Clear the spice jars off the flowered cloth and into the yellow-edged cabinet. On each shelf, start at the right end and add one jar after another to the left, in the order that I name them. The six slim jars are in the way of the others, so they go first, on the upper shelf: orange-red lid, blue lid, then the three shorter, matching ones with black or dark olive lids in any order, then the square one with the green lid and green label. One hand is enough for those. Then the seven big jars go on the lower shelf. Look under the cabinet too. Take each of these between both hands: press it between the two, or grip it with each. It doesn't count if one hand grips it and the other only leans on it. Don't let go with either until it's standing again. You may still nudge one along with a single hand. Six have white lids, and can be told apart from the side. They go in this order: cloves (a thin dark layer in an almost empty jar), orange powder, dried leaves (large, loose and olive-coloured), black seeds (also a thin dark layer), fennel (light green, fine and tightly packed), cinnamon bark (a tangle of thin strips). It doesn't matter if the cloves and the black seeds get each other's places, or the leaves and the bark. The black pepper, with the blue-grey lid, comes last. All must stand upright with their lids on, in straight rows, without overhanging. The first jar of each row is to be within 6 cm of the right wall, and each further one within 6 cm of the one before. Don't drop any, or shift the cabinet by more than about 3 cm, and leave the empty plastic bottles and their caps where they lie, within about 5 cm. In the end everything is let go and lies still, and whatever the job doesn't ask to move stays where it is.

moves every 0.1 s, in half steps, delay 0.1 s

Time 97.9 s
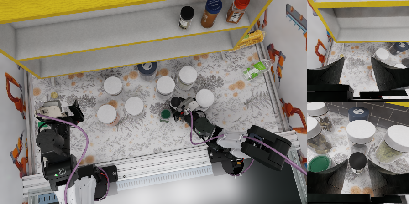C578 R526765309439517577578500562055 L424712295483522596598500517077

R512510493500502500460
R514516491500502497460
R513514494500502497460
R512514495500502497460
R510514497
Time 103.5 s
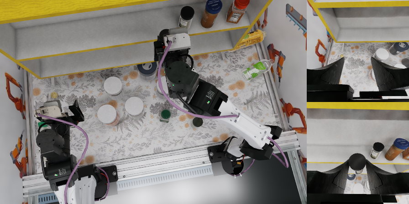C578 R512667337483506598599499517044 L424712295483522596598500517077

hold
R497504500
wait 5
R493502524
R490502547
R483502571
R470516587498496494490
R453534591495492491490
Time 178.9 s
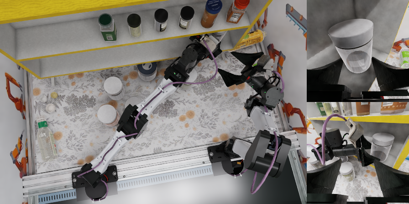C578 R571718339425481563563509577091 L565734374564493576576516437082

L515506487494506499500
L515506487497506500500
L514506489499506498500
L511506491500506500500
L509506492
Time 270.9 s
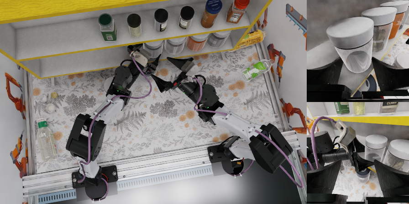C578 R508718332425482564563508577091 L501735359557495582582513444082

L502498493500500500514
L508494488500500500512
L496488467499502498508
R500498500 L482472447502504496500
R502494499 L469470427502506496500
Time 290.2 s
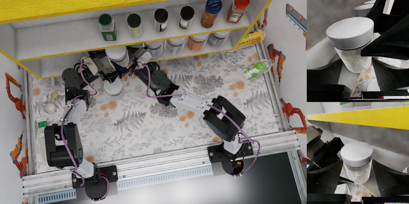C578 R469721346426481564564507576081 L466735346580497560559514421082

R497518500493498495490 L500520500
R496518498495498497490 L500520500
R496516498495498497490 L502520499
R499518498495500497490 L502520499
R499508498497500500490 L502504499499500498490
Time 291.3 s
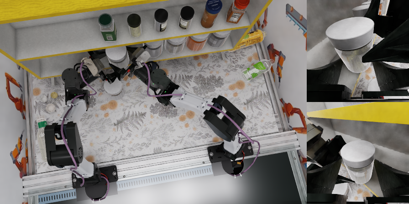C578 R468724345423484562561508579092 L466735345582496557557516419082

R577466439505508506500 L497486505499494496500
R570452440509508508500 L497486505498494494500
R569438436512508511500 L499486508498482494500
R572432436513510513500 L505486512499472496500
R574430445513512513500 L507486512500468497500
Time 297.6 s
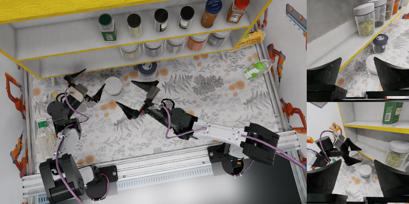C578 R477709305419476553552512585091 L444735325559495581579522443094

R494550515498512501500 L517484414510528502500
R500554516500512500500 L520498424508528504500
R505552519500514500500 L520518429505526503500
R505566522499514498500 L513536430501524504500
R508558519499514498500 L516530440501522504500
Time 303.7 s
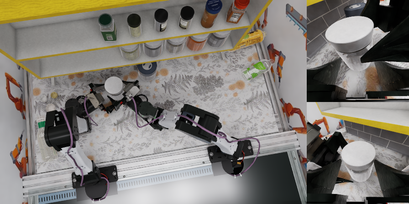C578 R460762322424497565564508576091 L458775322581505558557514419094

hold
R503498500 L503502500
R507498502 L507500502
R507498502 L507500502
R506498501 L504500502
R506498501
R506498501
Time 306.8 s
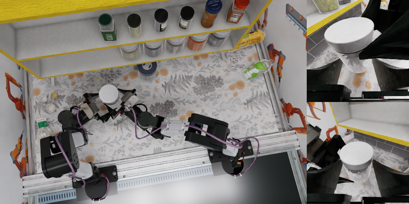C578 R457746310422491563562510578082 L456760309580503560560512421084

R469350528516502513490 L464350529515502490490
R469352528512502511490 L469352531512504493490
R472362536507502505490 L471362537507504496490
R475370542502502499490 L475370542503504500490
R483406527 L486406527
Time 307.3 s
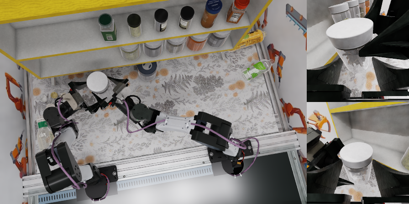C578 R451724317426480564563509577082 L449737316581496559558515420083

R492440509 L495440509
R499470496496498495490 L501470494
R501474494 L502476493
R499470493 L502472493
R501468494 L502468493506500501490
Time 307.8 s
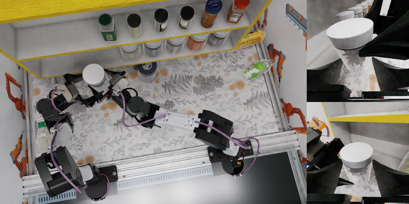C578 R449718321426481564564510576082 L447732319581497558558512419083

R501468494 L502468493507500502490
R502472496 L501472494508500504490
R500480497 L500480497508500504490
R500488500 L500488500508502504490
R500496500 L500494500508502504490
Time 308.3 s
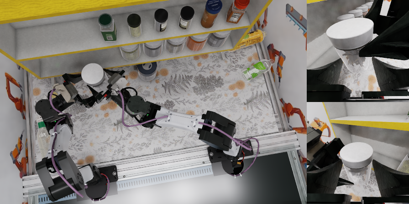C578 R449715320425482564563509577082 L447728319581496559559511420083

R500496500 L500496500508502504490
L500498500507502505490
L498498501505502503490
L500500503
hold
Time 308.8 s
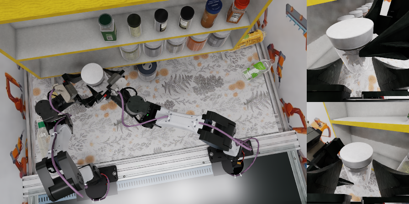C578 R449714320425482564563509577082 L447728319581495559559512420083

hold
hold
hold
hold
hold
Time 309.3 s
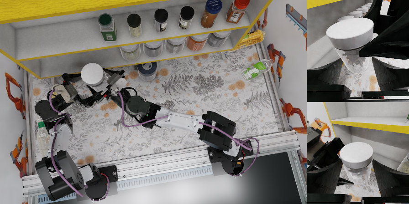C578 R449714320425481563563508577082 L447727319581495558558514420083

hold
hold
R496506524 L497506521
R493508545 L493508542
R487514560 L488516561
R480526573 L484528572493494495490
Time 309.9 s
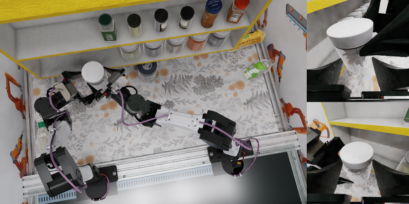C578 R449713322426481564564508576082 L447726322583495555555519419083

R477536576 L483540574489492493490
R479538572 L483542571488490492490
R483528552 L489534553489490493490
R487522547 L490526547489490493490
R486518543 L490522542489490493490
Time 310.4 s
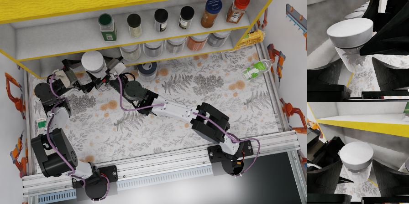C578 R447717334426482564564509576082 L444730334584495555554520419083

R486520545 L490524544489490493490
R486524543 L492528540488490492490
R488524533 L494528531485490491490
R490526526499498498490 L496530524485490491490
R492528519 L498532517485492494490
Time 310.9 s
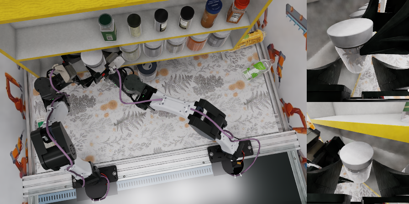C578 R446718340425482564563508577082 L443731339583495555555521419083

R492534519497500497490 L498538517485492494490
R492538519 L498544517483492496490
R491540518 L497546515482492497490
R491536515 L499540514482492494490
R493530514 L499534511482492494490
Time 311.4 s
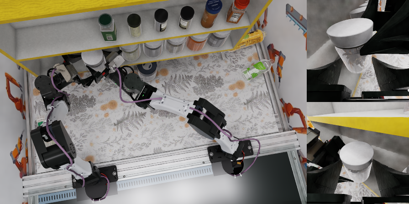C578 R446720341425483563563508577082 L443733340583496555555522419083

R493526514 L500530510484492493490
R495524512 L500528510484492493490
R493522511 L500528510484492493490
R495524512 L500528510484492493490
R495522512 L500528510484492493490
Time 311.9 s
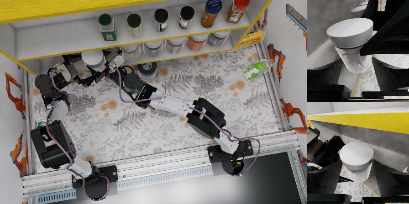C578 R446721341424483563563508577082 L442734341583497555555522419083

R494522508 L501528507484492493490
R497522505 L503526503485494494490
R497520503 L504526502488496495490
R498520501495500494490 L503526500488496495490
R498520501495500494490 L503526500489496496490
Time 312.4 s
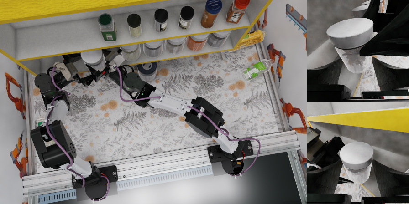C578 R445721342425480563562509578082 L442734342582497557557520420083

R500520500495500494490 L504526499489498496490
R500520500495500494490 L504526499489498496490
R500520500495500494490 L504526499489498496490
R500518500495500494490 L504526499489498496490
R500518500495500494490 L504526499489498496490
R500518500495500494490 L504526499489498496490
R500518500496500495490 L504526499489498496490
R500518500496500495490 L504524499489498496490
R500516500 L504526499489498496490
R500516500 L504526499489498496490
R500514500 L504526499489498496490
R500514500 L504526499489498496490
R500514500 L504524499489498496490
R500512500 L504524499489498496490
R500512500 L504526499489498496490
R500506500499500498490 L504504499492498494490
R500498500501500502490 L504486499492498491490
R500496500501500502514 L504486499492498491508
R500496500501500502510 L504486499494498492500
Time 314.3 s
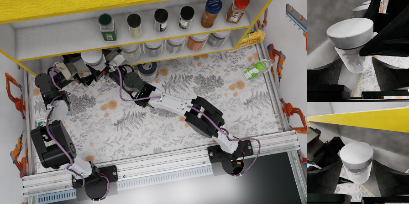C578 R445721343425481563563509577083 L442734342582497558557518420083

R518492480504500502508 L502484499498498494500
R538468461511500507500 L501484494
R558460442512500505500 L501484494
R564442424515496506500 L501484494
R558426416519494508500 L501484494
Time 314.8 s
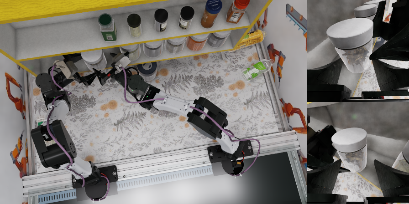C578 R453730341427490568566513574092 L442735342581497559558514420083

R550408407523492512500 L503484497504490499500
R549384405525492518500 L506484501506478501500
R540354439528496528500 L507488499504480502500
R530332470532500536500 L505482493505486503500
R518336490532500536500 L499482496507492505500
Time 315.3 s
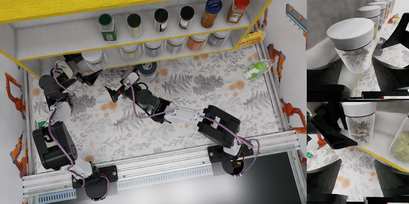C578 R461739327423502564564509576092 L444735343577495564564512424083

R514352491531500534500 L496486493504496505500
R512354493531500534500 L497486490504498505500
R512352493531500534500 L500484487505500506500
R528354474528500534500 L502484490507492505500
R525372474524500532500 L513492503505476503500
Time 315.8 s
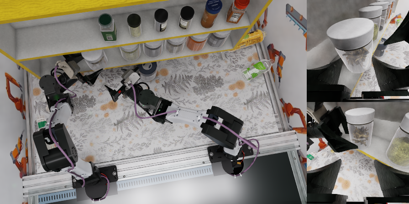C578 R462733326424497564564507576092 L444734343575496566566513426083

R518402480518500529500 L523502515503462500500
R502434490513500523500 L534510529500460500500
R502456496511500517500 L528508537500462500500
R502460496508500516500 L513502538503464500500
R501460494508500516500 L503498532504468502500
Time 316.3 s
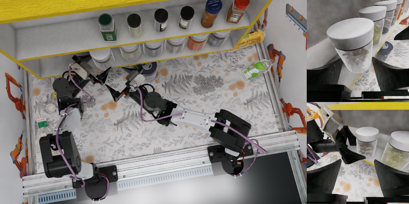C578 R465724324424489564564507577092 L451735345562496578578513439083

R499460496508500516500 L502498524504476502500
R499464496507500515500 L504500520504484502500
R500472497506500511500 L507502518503490500500
R500482500504500507500 L508502516503494500500
R500492500 L511504517
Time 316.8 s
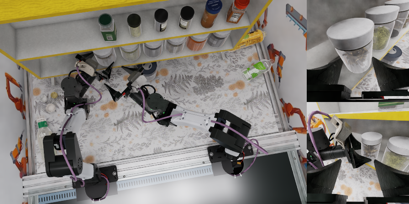C578 R465719323425482564563508577092 L453735349552496585585514449083

L514504517503498500500
L513504515
R498506501 L509504514
R498506501 L507504512
R498506501 L506504511
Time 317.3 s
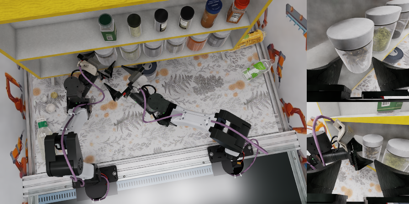C578 R465718323425480563563509577092 L454735350550496587586514451083

R498506501 L506504511
R498506501 L506504511
R498504501 L506504511
R498504501 L505504512
R500504500 L504504507
R500504500 L503504503
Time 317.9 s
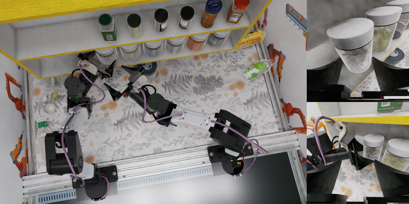C578 R465718323425480563563509577092 L454735351550495587586515451083

R498504501 L503504500
R500504500 L501504502
R500504500 L500504500
R500504500 L500504500
R500504500 L502504499
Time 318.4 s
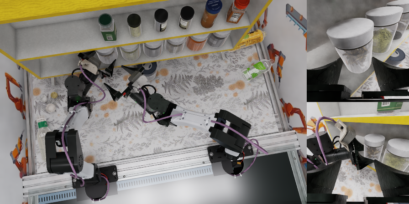C578 R465718323425480563563509577092 L454735351550495586586515451083

R500504500 L500504500
L499504498
L499504498
L500504500
L500504500
L499504498
L500504500
L500504500
L500504500
L499504498
L499502498497500500514
L497500497497500500512
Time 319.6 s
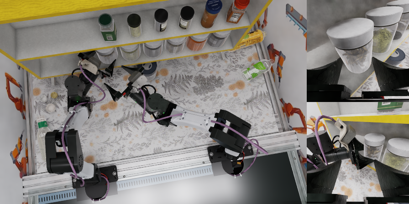C578 R465718323425481564563509577092 L454735351550495586586515451084

L485498476497500500509
L473498455
R503496497 L463496430
R506492498500498500500 L452492413
R524472485501494502500 L449490413497496500500
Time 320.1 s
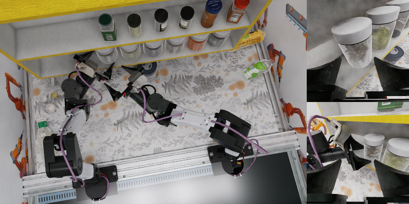C578 R465719323425481564563509577092 L450734347550495587586516452094

R542450473504490505500 L450498420494496499500
R540442473505490506500 L466508440492496499500
R544420469507486512500 L472516456489496499500
R547422469507484512500 L475520463486494499500
R554436468506482508500 L471522464485492497500
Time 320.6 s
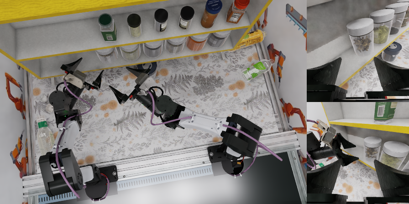C578 R471712319423479561560508579092 L441730338546494588588519455094

R561436470508480509500 L467514460485486497485
R567440471508478509500 L469508459483484498485
R568448473506478508500 L469506459483482498490
R562484488508480504500 L473496452481476495500
R555518501510482502500 L477488447479472494500
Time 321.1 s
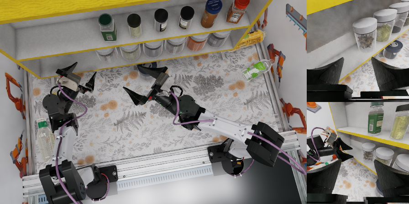C578 R485702316420472553554507584092 L436726333541497591590518460080

R548544515510484500500 L480482444478468492500
R541550515510486500500 L484486446480470491500
R537536511513488503500 L483494451478470489500
R533538509514488501500 L488496453477472488500
R522528505513488503500 L491496464481478490500
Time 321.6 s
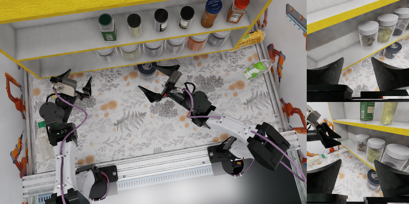C578 R497714321417476550551503586092 L434719324528502596595514472080

R522538508512490498500 L488492460484478490500
R524546507510492497500 L487492459485478489500
R532558510511494494500 L489490452484476487500
R523546509509494495500 L491486458488480489500
R522546511511494494500 L489488458488478489500
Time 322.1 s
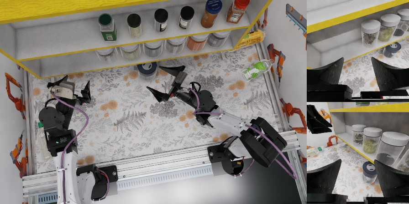C578 R503726324415480549550500587092 L433715318518507598598511481080

R523546512512494493500 L486496455488478489500
R528562516511494488500 L484496449487476487500
R522550511511494491500 L487494456490478490500
R515550511511494491500 L484494456490478490500
R513552515511494491500 L483498454490478490500
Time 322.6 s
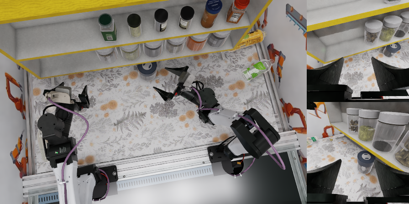C578 R509739328414487549549497587092 L431712312509511599599508490080

R514560520508494488500 L481502451488476489500
R512568524507494486500 L479498450491476489500
R505568525507494486500 L477500449491474489500
R499560524508494488500 L478502454492476491500
R493554529510494490500 L479506455492476491500
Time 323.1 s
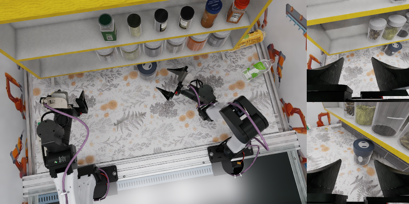C578 R512755332412498548548495588092 L429711305499515599600505500080

R488540533512492493500 L479506458492478491500
R487532534513494494500 L478506461494480492500
R489526527512494495500 L481502467496482493500
R488518523512494498500 L484502471496484493500
R488514523512494498500 L483502473498484494500
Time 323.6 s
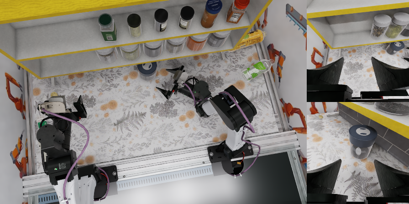C578 R511767336412505546546493588092 L427711300493519598600503507080

R489512522510494500500 L484500474498484494500
R492510519510496500500 L485500476501486494500
R493508516510496500500 L485498479501486494500
R493508516510496500500 L485498479501488494500
R491506518510496500500 L485498479501486494500
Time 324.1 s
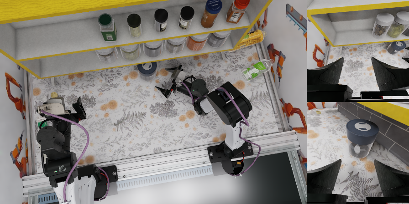C578 R510771338411507546545491589092 L426711298490521597599502510080

R491508518508496501500 L487498477501488494500
R494504515508496501500 L489496480502488496500
R496502511508496501500 L490496482502490496500
R495496509508496501500 L490496485502490496500
R495494509507496502500 L493496485502492496500
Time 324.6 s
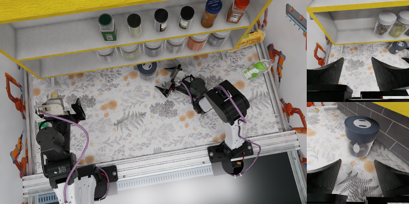C578 R510773339411508545544490589092 L425712297488522597599502512080

R495494509507496502500 L493496485502492496500
R495496509507496502500 L493496488502492496500
R498498507507498502500 L494498492500494497500
L495502497
L497502500
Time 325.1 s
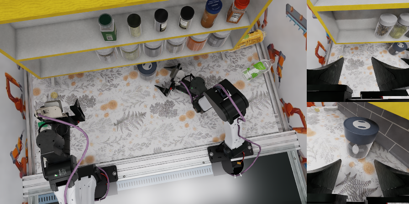C578 R509773340411507544543489589092 L424711296485521597599500516080

R498494501
hold
hold
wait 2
R484506508
R469512515
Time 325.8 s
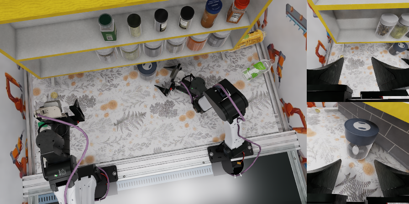C578 R509772341410505544543487589092 L424711295484521596599500516080

R472514513
R472518507
R474520506495502497500
R479518509495504497500
R484520508493504495500
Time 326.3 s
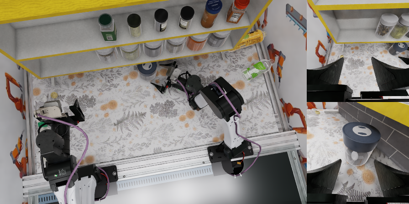C578 R504772344409502542541486590092 L424711295484521596599500516080

R487524506491506495500
R485526507491506495500
R484526506491506495500
R484526506491506495500
R485524507491506495500
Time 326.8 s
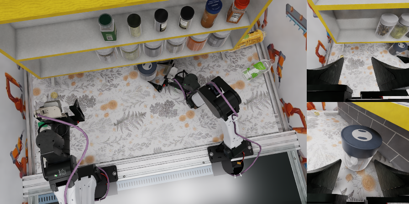C578 R501772345409501542541485590092 L424711295484521596599500516080

R485524507491506495500
R485524507491506495500
R490526503489506493500
R493526501489504493500
R497526500489504493500
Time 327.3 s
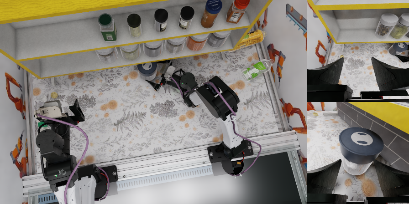C578 R498773347409501542542485590092 L424711295484521596599500516080

R499524498491504495500
R499522498491504495500
R499522498491504495500
R499520498492504496500
R499514498495504497500
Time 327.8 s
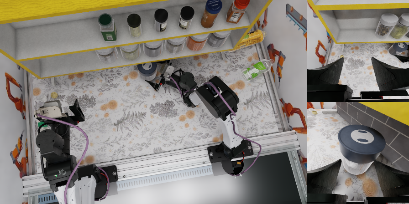C578 R498774347410504543542486590092 L424711295484521596599500516080

R500508500
hold
hold
hold
R500496500
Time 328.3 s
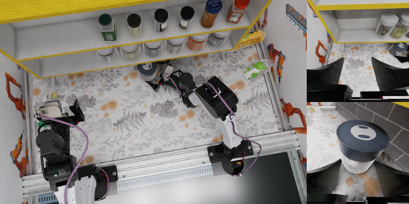C578 R498776347411506544543488589092 L424711295484521596599500516080

R500496500
hold
R500496500
R500496500
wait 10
R500496500501500502481
R500496500501500502481
R500498500501500502487
R500498500501500502488
R500498500500500500488
hold
R500500500
R500504500
R501504489500494500490
R503504479500490500490
R506504472500484500490
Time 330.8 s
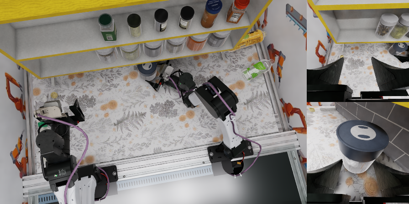C578 R498776346410506544543488589085 L424711295484521596599500516080

R505504465500478500490
R506504464500476500490
R507504468500478500490
R506504466502474499490
R506504466502470499490
